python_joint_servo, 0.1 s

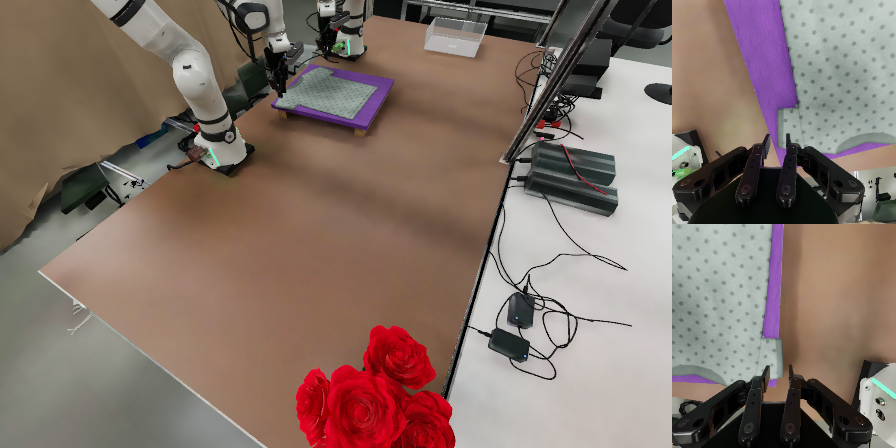R joints 49 -28 36 -165 25 139 52, 46 -209 152, 0 0 -100, 17 -99 0, 36. L joints 48 32 -126 -161 37 133 -98, 44 182 151, 0 0 -100, -19 -98 0, 32. Camera 816 -1091 779, -30 50 -81, 87 49 -2
right.servo_j([0.856, -0.482, 0.631, -2.882, 0.444, 2.419, 0.908])
right.gripper.move(0.036)
left.servo_j([0.840, 0.563, -2.200, -2.807, 0.648, 2.327, -1.718])
left.gripper.move(0.032)

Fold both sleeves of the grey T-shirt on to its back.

right.servo_j([0.816, -0.344, 0.675, -2.904, 0.434, 2.577, 0.912])
left.servo_j([0.790, 0.439, -2.104, -2.834, 0.656, 2.481, -1.700])
